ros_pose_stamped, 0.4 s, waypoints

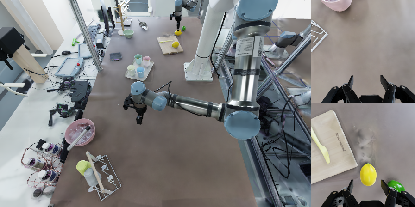R 148 -685 79, -14 1 -99, -14 -99 1, 87. L 498 635 161, 0 0 -100, -18 -98 0, 87. Camera 400 1125 1028, 1 -58 -82, -100 -2 0
right_pose: {position: {x: 0.1478, y: -0.6847, z: 0.0794}, orientation: {x: 0.995, y: -0.073, z: -0.068, w: 0.001}}
right_gripper: {position: 0.0873}
left_pose: {position: {x: 0.4981, y: 0.6352, z: 0.1609}, orientation: {x: -0.996, y: 0.091, z: 0.002, w: 0.002}}
left_gripper: {position: 0.0869}

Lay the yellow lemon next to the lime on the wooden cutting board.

right_pose: {position: {x: 0.1430, y: -0.6931, z: 0.0792}, orientation: {x: 0.995, y: -0.069, z: -0.069, w: 0.004}}
right_gripper: {position: 0.0871}
left_pose: {position: {x: 0.4983, y: 0.6348, z: 0.1611}, orientation: {x: -0.996, y: 0.091, z: 0.003, w: 0.004}}
left_gripper: {position: 0.0876}
